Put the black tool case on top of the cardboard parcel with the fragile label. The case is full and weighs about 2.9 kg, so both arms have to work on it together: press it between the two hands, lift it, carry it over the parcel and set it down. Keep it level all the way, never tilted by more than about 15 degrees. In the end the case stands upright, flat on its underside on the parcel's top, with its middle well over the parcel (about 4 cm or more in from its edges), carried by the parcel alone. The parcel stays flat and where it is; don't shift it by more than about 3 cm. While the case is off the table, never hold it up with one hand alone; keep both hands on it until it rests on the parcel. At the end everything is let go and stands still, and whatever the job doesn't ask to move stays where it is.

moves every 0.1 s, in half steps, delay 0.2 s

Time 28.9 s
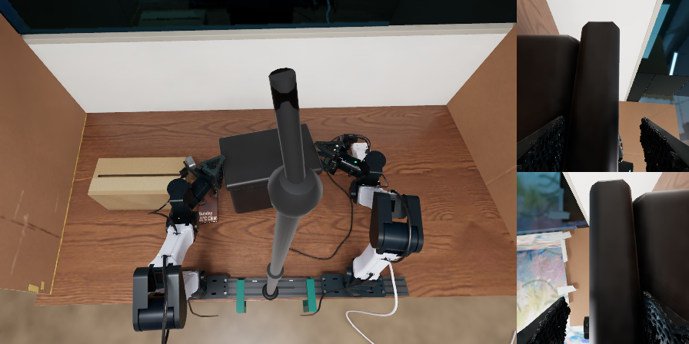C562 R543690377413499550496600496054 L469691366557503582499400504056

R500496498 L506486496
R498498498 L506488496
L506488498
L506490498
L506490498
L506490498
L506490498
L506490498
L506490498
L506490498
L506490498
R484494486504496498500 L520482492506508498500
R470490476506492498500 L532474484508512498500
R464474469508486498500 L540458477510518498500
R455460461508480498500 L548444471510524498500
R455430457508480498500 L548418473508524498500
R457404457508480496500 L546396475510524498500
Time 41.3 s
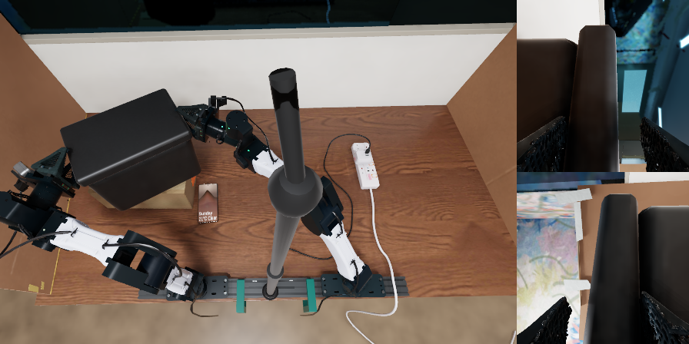C562 R440654383408483534485599506052 L373652348520498598504400497056

R482526490496492494500 L486564510488502468500
R482526488496492494500 L488566510488502468500
R482526488496492494500 L488564510490502470500
R482528490496492494500 L490564510490504472500
R482526490496492494500 L488564510490502470500
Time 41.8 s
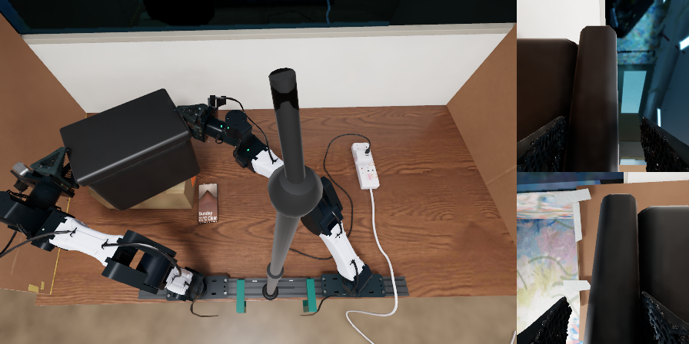C562 R439654383408484535485599506052 L373652348519498598503400497056

R482526488496492494500 L490562510490502472500
R484526490496492494500 L492560510492504474500
R484526490496492494500 L492558510492504474500
R484526490496492494500 L494560510490504474500
R484526490496492494500 L494558508490502474500
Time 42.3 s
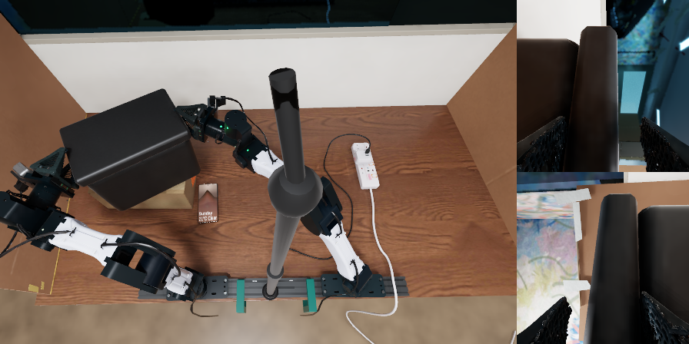C562 R439654383408484535485599506052 L372653348519498598502400497056

R486526492496492494500 L494556508492502476500
R486526492496492494500 L496556508492504478500
R486526492496492494500 L496558508492504476500
R486526490496490494500 L496558508492504476500
R486526492496490494500 L496558508492504476500
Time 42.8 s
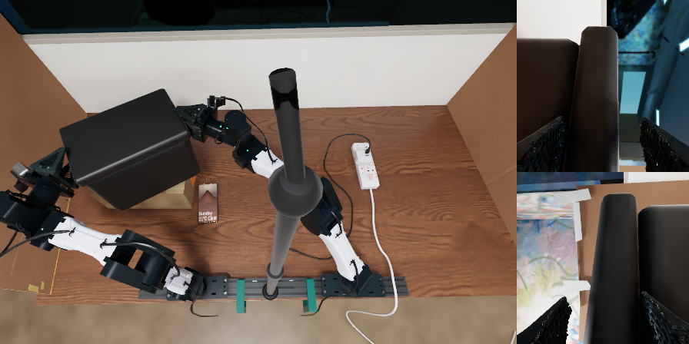C562 R439654383408484535485599505052 L372653348519498598501400498055

R486526492496492494500 L496558508492504476500
R486526492496492494500 L496556508492502476500
R486526492496492494500 L498556508492504476500
R486526492496492494500 L498556508492504476500
R486526492496492494500 L496556508492504476500
R500500500500500500500 L500500500500500500500
hold
R498504500
R498504500 L500504500
R500504500 L500504500
R498512502 L498508504
R496518506 L496512506
R492526510498498498508 L494518512498500498505
R490534514498498498508 L492522516498500496505
R490538516498500498516 L490524516498500496513
